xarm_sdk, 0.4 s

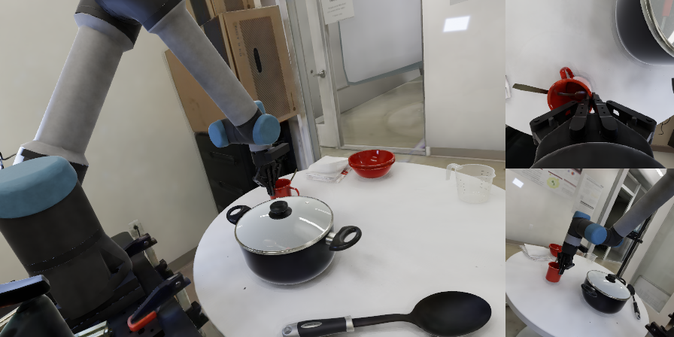R 552 154 83, 0 0 -100, -99 -15 0, 5. Camera 62 -522 467, 51 79 -33, 77 -60 -24
arm.set_servo_cartesian([552.0, 154.3, 82.6, 179.8, 0.0, -81.4])
arm.set_gripper_position(48)

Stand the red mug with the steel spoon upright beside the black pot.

arm.set_servo_cartesian([551.3, 154.7, 81.1, 179.7, 0.1, -81.4])
arm.set_gripper_position(19)
